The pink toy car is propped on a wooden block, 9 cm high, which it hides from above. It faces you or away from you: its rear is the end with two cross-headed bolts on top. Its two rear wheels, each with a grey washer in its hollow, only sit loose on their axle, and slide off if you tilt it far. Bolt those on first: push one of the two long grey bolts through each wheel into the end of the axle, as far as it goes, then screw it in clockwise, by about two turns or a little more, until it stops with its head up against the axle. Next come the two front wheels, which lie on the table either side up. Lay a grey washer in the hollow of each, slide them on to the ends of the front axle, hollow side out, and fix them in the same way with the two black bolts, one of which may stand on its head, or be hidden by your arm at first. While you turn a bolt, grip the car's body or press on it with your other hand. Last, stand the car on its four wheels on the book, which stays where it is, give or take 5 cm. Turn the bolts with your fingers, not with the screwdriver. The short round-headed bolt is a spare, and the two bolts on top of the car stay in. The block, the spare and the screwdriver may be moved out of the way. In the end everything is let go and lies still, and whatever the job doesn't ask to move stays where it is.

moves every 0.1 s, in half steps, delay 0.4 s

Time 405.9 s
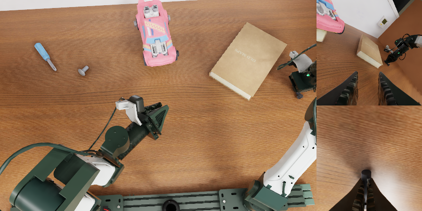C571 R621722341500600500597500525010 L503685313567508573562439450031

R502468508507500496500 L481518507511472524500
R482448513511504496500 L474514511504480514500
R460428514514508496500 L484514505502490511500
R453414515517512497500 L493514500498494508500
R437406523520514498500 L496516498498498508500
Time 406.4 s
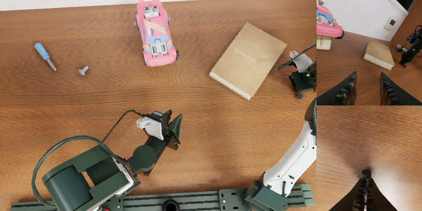C571 R621722341500600500597500525010 L511688309551508586581462456036

R428406519519518501500 L499514498499500505500
R416414511516520504500 L499510498
R435426512515518503500 L499506498
R434430510516518504500
R428432507515520505500
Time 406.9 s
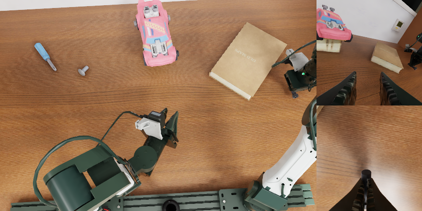C571 R614717340500600500598500520010 L508689311544509589585466461036

R414428503515522505500
R429434509515518505500
R428436507515520505500
R424440505513522506500
R410438501512522509500
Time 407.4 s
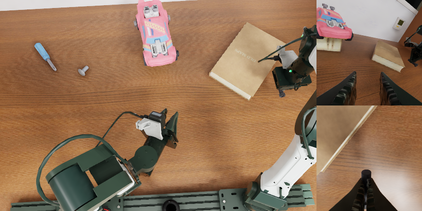C571 R598710338497600501600503509010 L508689311544509589586467461036

R428440507514518508500
R430442506511520507500
R422444501509522508500
R408444500509522508500
R426444504511520507500
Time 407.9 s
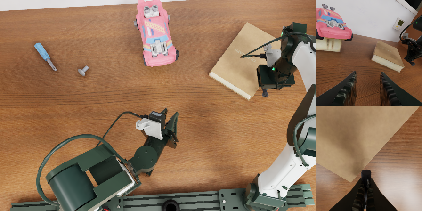C571 R585706337494600501600506499010 L508689311544509589586466461036

R428446500509522508500
R423446494508522509500
R407444491509522511500
R425446495510520510504
R427448494508522509500
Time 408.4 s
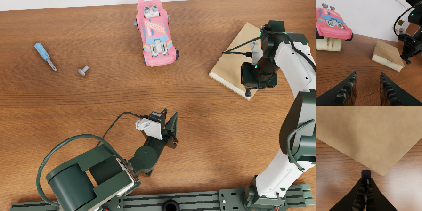C571 R571703336492600500599508489010 L508690310544509589586467461036

R422452489505524509500
R408450488506524510500
R425450495508520509500
R426450496506522510500
R420450498506524510500
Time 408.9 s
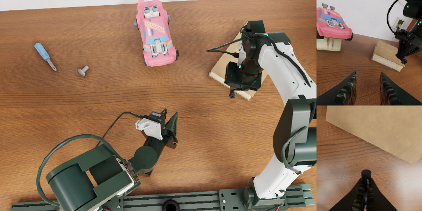C571 R557700333489599498597511478010 L508690310545509589586467461036

R403450500507524512500
R419450508509520511500
R423452507506520510500
R426458508505520509500
R422462506503518510500
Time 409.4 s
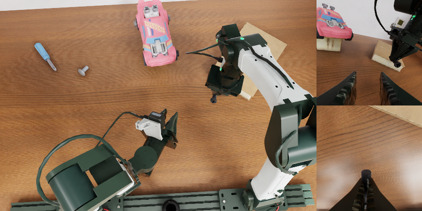C571 R542700328487599494594511467010 L508690310545509589586467461036

R430466503503518510500
R444466507505516509500
R451464507507512508500
R455464510507510508500
R459464510507508508500
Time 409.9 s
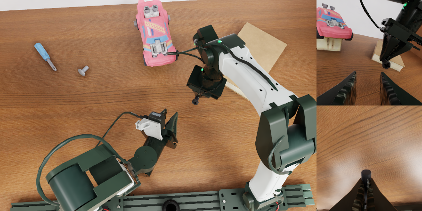C571 R529698326484598492590511457010 L508690310545509589586467461036

R464464509507506508500
R464464509508506509500
R464464509509504508500
R463464508509504508500
R468466512509502508500
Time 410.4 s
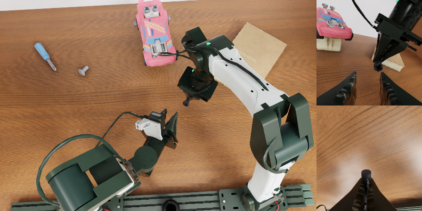C571 R523698325483598491586510451010 L508690310545509589586467461036

R474466515509502508500
R478466517509500508500
R479464516511500507500
R479464516511500507500
R481464515511500507500
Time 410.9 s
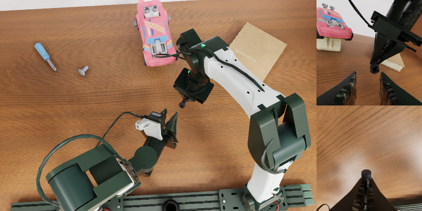C571 R520698323483598490585509448010 L508690310545509589586467461036

R481464515511498507500
R484468512508498507500
R490476506507498505500
R494482501505500504500
R497486499
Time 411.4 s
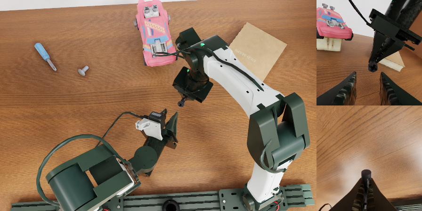C571 R519697324482598491585511448010 L508690310545509589586467461036

R500488500
R500490500
hold
hold
hold
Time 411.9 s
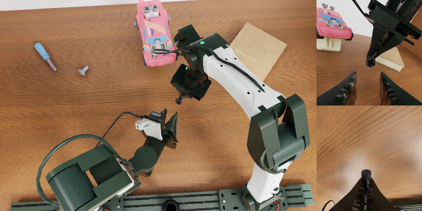C571 R517695325480598493585514448010 L508690310545509589586467461036

hold
L513500515498496504500
L527498531494490506500
L533490541495490503500
L530472545501490495500
L522472543505492493500
L520478542505494493500
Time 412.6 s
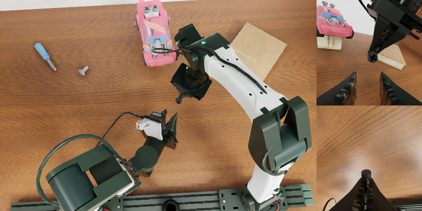C571 R517694325479598494584515449010 L509693311543516589588470462036

L510490533502494496500
L509494523
L508492514
L508492514
L507492512
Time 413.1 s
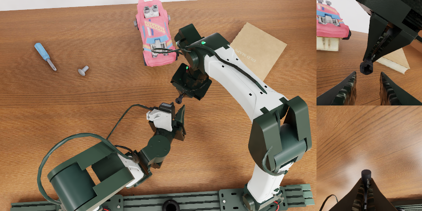C571 R517694325479598494584515449010 L514691317541515590588469465036

L507492512
L505494509
L503498505
hold
hold
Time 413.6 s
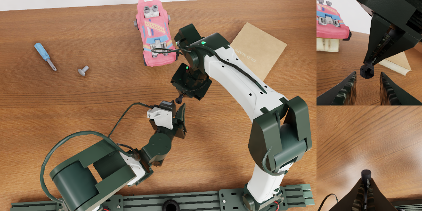C571 R517694325479598494584515449010 L514691318541514590588469465036

L500500500500500500474
L500500500500500500474
L500498500500500500488
L502498499500502500492
L502498499500502500492
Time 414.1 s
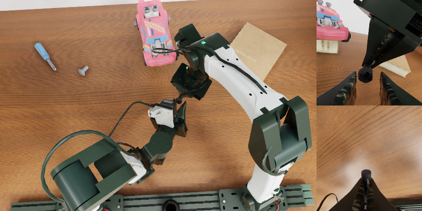C571 R517694325480598494584514449010 L514690319540514591589468466023

L502498499500502500492
R499502498500500500523
R499502498500500500523
R501502497499500498514 L502496499
L498496501
L498494501
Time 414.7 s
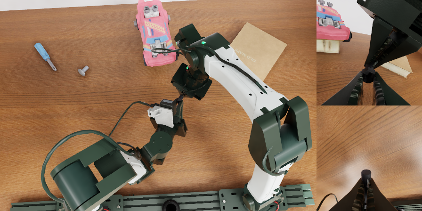C571 R518694325480598494584514448014 L514691319540514591589469466018

L498494501
R505480501 L498494501
R509458504502498499500 L498494501
R499438535516490500500 L498494501
R486424568533482502500 L498496501
R488442563531482501500
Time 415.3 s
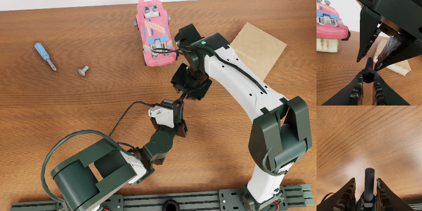C571 R518694325480598493584514448032 L515691319541515590588469465018

R489460564530478496500 L478494510499502505490
R484470569533476493500 L460488519498506513490
R479474576536474491507 L438482517500512516490
R480488574532474488507 L430490503499522522490
R483496570530476487500 L429504493495526528490
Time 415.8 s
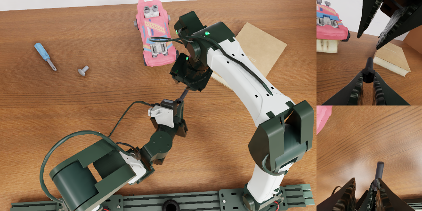C571 R516683330478598501587520454032 L514691319541515590588469465018

R482498568530478487513 L435508475494532526490
R482496568530480487513 L440508463497536523490
R482496568530480487507 L441512453497538523490
R488500555523486487500 L467516459497532518490
R486502556523484487513 L474520448498536517490
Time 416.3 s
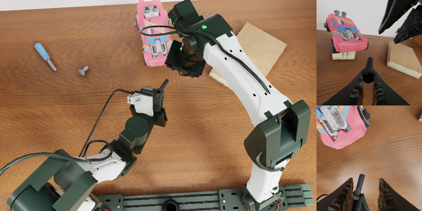C571 R512677341479596518592525471041 L498685325540521590591476466018

R481500567527484487513 L465530439496536516490
R480500569530484487507 L459532436497534515490
R477502576534482483513 L474532455495544519490
R473500585539480480513 L483540471492550526490
R469504594543480478519 L484536496492558526490
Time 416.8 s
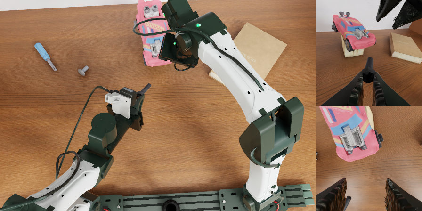C571 R508675351480592533596526486062 L481685320548529583588484455018

R472508595543480475513 L485508522503566521490
R475516593540482473513 L475494533512566509490
R478520589540484473507 L467486531521566497490
R484518572530488476500 L477482520526556492490
R490520559525492476500 L481472532535548484490
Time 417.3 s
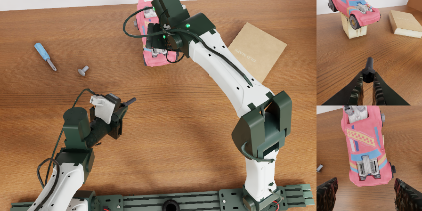C571 R502674365480583552597523501084 L471693317557545569581487442018

R489520557525494479500 L479468544538540478490
R486518556526494481500 L472472551533532474490
R494520538515496482500 L489482557529530474490
R500522523505498485500 L507488565525528476490
R501518518503500489500 L519494572524526477490
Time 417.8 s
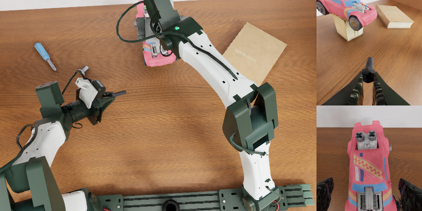C571 R497675378482572568598511514093 L461693326574542553562489423018

R500514516503502494500 L518498547514520480490
R500512516503502494500 L530510540504522479490
R498514517503502494500 L535518540503524477490
R496510514 L535524545504524479490
R498504508 L534526531497522479490
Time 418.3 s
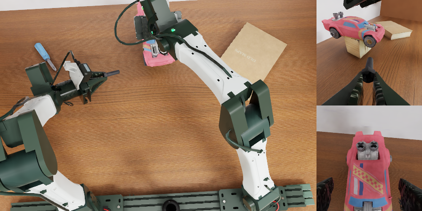C571 R496676382484567572598505517093 L456690341583524550552499414018

R499496505 L531522521494520482490
R500492504 L530520513494518485490
R499496503 L532518507496516489490
L532520503496514489490
L531522501494512490490
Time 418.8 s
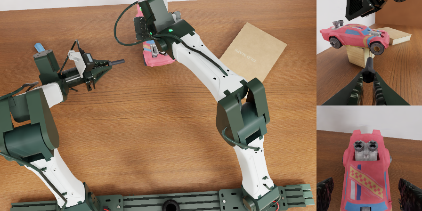C571 R496678384487567573599502516093 L459692352589514543543503410018

L528524500491512489490
L528526500490512490490
L528524500491512492490
L526522497492510493490
L522518494494510494490
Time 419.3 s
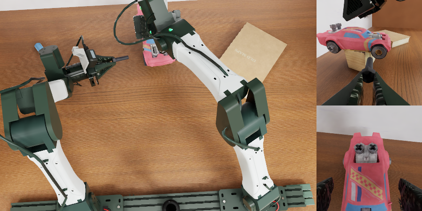C571 R496677384487566574599502516093 L462693355591510539539504408018

L517518493494508494490
L517520493494508494490
L516520491493508495490
L515522489492508493490
L514516492495508496490
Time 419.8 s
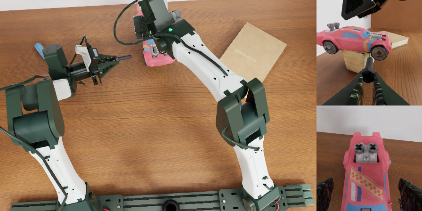C571 R496678384487567573599502516093 L464694357592509537537502407018

L509510495496504498490
L505502497
hold
hold
hold
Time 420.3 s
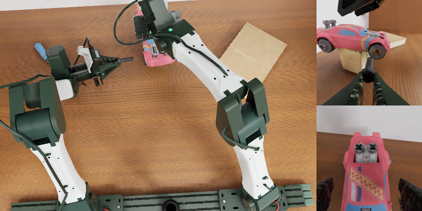C571 R496678384487567573599502516093 L466696356594508534534498406018

R498514504497498499500
R493526508495496499500
R493538508494496497500
R495544503491496496500
R499540498491496496500
R501534497493496495500
R501526497494496497500
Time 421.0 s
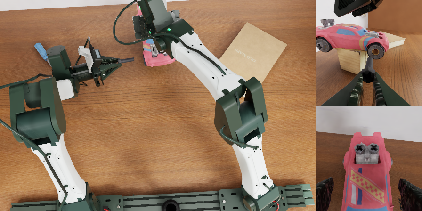C571 R495679385487567573599502517093 L466696356594508534534498406018

R502522496495498496500
R501522495495498496500
R501520495495498496500
R506522494494498497495 L500500500459498485490
R505526493494498497495 L500500500416494470490
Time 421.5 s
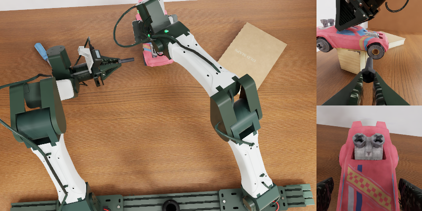C571 R494686385487570570598500518093 L466696356594508534534498406018

R505524493494498497500 L500500500383492457490
R502526492494498497500 L498500501365490451490
R502526492494498497495 L500500500354490448490
R502526492494498497495 L499502498349490446490
R502526492494498497493 L500500500349488446490
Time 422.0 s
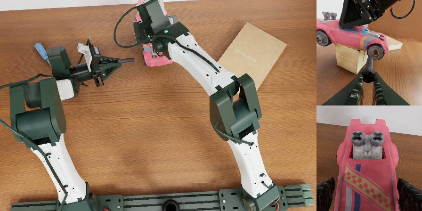C571 R495687386488570570598500517089 L466696356594508534535476409018

R501526490495498499495 L499496503351488445490
R501526490495498499493 L506498506392492461490
R502526492494498497493 L513502506432496474490
R503526489492498498504 L518508508467500487490
R503524489494498497500 L512512505479500491490
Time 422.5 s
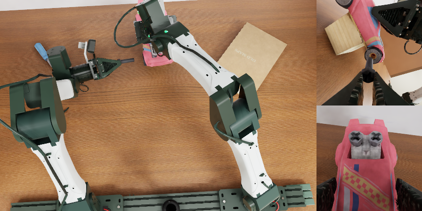C571 R495687386489570570599499517084 L466696356594507534517405475018

R503524489494498497490 L509514504484498496490
R503524489494498497490 L510510506489498497490
R501524490492498498490 L513508506
R501524490492498498490 L515512505495498499490
R502524492492498498490 L509514504493498500490
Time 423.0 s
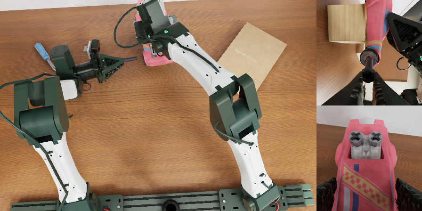C571 R495687386488570571599499517084 L468696357594506533506400500018

R500522493495498499490 L502514503493496500490
R500520493495498499490 L499512503494496501490
R500520493495498499490 L498512504496496500490
R500520493495498499490 L499510503
R500520493495498499490 L499510503
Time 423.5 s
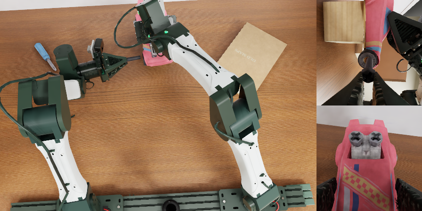C571 R495687386488570571599499517084 L471696357595505532505400501018

R500520493495498499490 L498510501
R500520493495498499490 L500508500
R500520493495498499490 L499504498
R500520493495498499490 L499504498
R500520493495498499490
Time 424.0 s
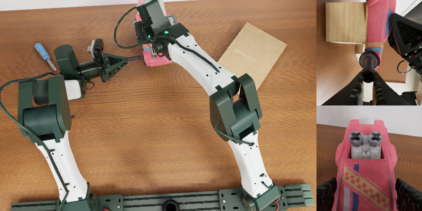C571 R495687386488569571599499517084 L471697358594506533505400502018

R500520493495498499490
R500520493492498498490
R500522493492498498490
R501520495495498499490 L501502495
R501520495495498499490 L501502495497502499490
R500520493492498498490 L503502494
R500520493492498498490 L504500495497504499490
R500520493495498499490 L504498495
R500520493495498499490 L504496495
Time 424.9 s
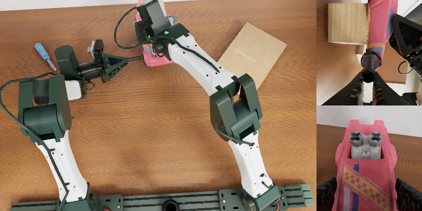C571 R495687386488569571598499517084 L471697358594506533505400503018

R500520493492498498490 L503492498504504500490
R500520493492498498490 L503492498
R501520495493500500490 L503492498
R501520495493500500490 L503492498
R500520493493498500490 L503494498
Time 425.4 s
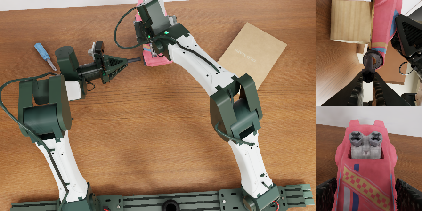C571 R495687386488569571598499517084 L471698357594507533505400506018

R500520493494498497490 L502494499
R500520493492498498490 L500494500
R501520495493500500490 L499496503
R501520495493500500490 L499496503
R500520493493500500490 L499496503
R501520495495498499490 L499496503
R500520493494498497490 L499496503
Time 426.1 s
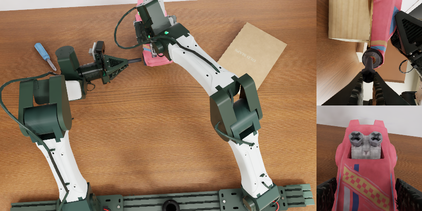C571 R495687386488569571598499517084 L472698357595506531505400505018

R500520493492498498490 L499496503
R501520495493500500490 L499496503
R501520495493500500490 L499496503
R500520493493500500490 L499496503
R500520493493498500490 L501496502
R501520495495498499490 L503496501
R500520493494498497490 L503496501503502501490
R500522493492500498490 L503496501
R500520493493500500490 L503496501
R500520493493500500490 L502496499
R500520493493498500490 L502496499
R500520493494498497490
R501520495494498497490
R501520495493500500490
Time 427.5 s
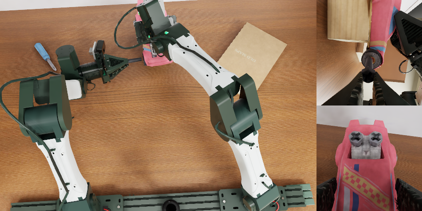C571 R495687386488569571598499517084 L472698357595506531505400504018

R500520493493500500490
R500520493493500500490
R500520493492498498490
R500520493494498497490
R500520493495498499490
R501520495493500500490
R500520493492500498490 L500496500
R500520493493500500490 L500494500504500500490
R501520495495500499490 L502494499
R500520493494498497490 L503498498
R500520493492498498490 L507502496
R501520495493500500490 L507504496495502499490
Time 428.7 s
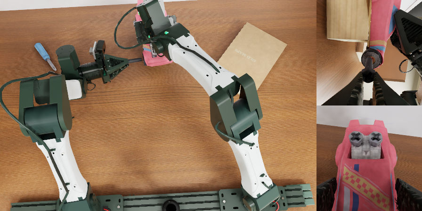C571 R495687386488569571598499518084 L472697357595506530505400503018

R501520495493500500490 L508506493493502500490
R500520493493500500490 L506504494
R501520495495500499490 L508500498
R500520493494498497490 L508496498503502501490
R500520493492498498490 L509498499
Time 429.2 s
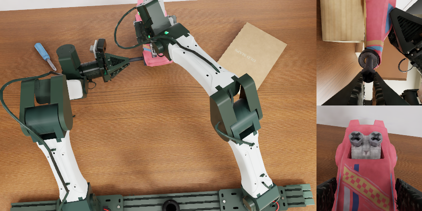C571 R495687386488569571598499518084 L473697357595506529505400502018

R501520495493500500490 L510498501
R501520495493500500490 L513498502505500501490
R500520493493500500490 L516498504
R501520495495500499490 L511502503
R501520495494500497490 L507504500
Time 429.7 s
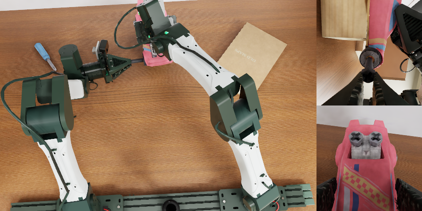C571 R495687386488569571598499518084 L475697356596506528505400503018

R500522493492500498490 L502504499
R500520493495498499490 L502504499
R501520495495500499490 L502504499
R500520493494500497490 L502504499
R500520493494500497490 L502504499
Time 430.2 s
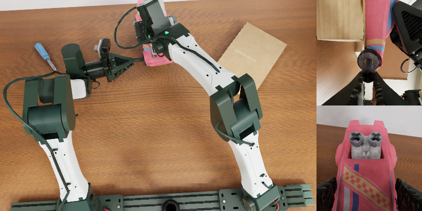C571 R495687386488569571598499518084 L476696357596506528506400499018

R500520493494500497490 L502506499
R500520493494500497490 L502506499
R500520493494500497490 L502506499
R500520493494500497490 L500506500
R500520493494500497490 L500506500
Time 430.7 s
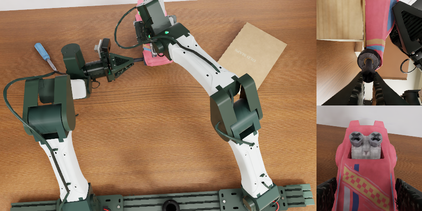C571 R495687386488569571598499518084 L476696357596506528506400500018

R500520493494500497490 L500506500
R500520493494500497490 L504506500498498501509
R500520493494500497490 L509504499
R500520493494500497490 L514504501
R500520493494500497490 L516506500
R500520493494500497490 L516506500
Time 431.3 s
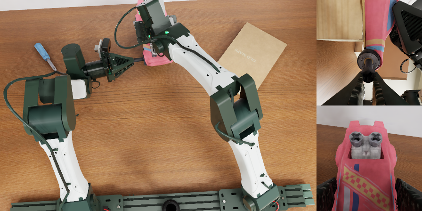C571 R495687386488569571598499518084 L477696357596506528506400500018

R500520493494500497490 L516506500
R500522493494500497490 L516506500
R500522493494500497490 L516506500
R500522493494500497490 L517508502
R500522493494500497490 L517508502
